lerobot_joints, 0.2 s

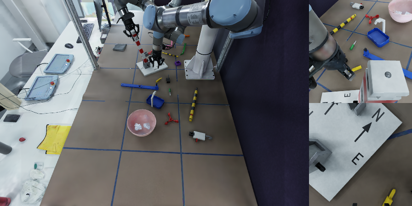R joints 23 -33 83 -93 103 182, 399 87 113, 7 7 -99, -95 30 -5, 42. L joints -45 -190 -27 -45 -117 -151, 560 2 320, -41 47 -78, 86 50 -15, 34. Camera 360 1117 1016, 3 -58 -82, -100 -4 -2
{"right_j1.pos": 23.2, "right_j2.pos": -32.9, "right_j3.pos": 83.0, "right_j4.pos": -93.3, "right_j5.pos": 102.8, "right_j6.pos": 182.1, "right_grip.pos": 48, "left_j1.pos": -45.1, "left_j2.pos": -190.0, "left_j3.pos": -27.2, "left_j4.pos": -45.3, "left_j5.pos": -117.3, "left_j6.pos": -150.7, "left_grip.pos": 39}

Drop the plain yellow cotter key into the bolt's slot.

{"right_j1.pos": 24.5, "right_j2.pos": -27.7, "right_j3.pos": 76.1, "right_j4.pos": -95.4, "right_j5.pos": 106.8, "right_j6.pos": 183.2, "right_grip.pos": 49, "left_j1.pos": -45.1, "left_j2.pos": -190.0, "left_j3.pos": -27.2, "left_j4.pos": -45.3, "left_j5.pos": -117.3, "left_j6.pos": -150.7, "left_grip.pos": 39}
